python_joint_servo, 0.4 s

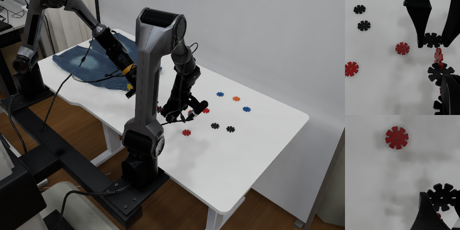R joints 14 102 -42 27 33 77, 246 -181 95, -4 25 -97, -100 -9 2, 31. L joints -47 118 -57 76 -27 -44, 237 -97 122, 6 -74 -67, -100 -8 1, 2. Camera -344 -717 794, 56 51 -66, 67 -74 0
right.servo_j([0.241, 1.787, -0.739, 0.476, 0.579, 1.347])
right.gripper.move(0.031)
left.servo_j([-0.816, 2.052, -0.993, 1.324, -0.469, -0.771])
left.gripper.move(0.002)

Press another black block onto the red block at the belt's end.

right.servo_j([0.262, 1.786, -0.747, 0.466, 0.584, 1.378])
right.gripper.move(0.000)
left.gripper.move(0.000)
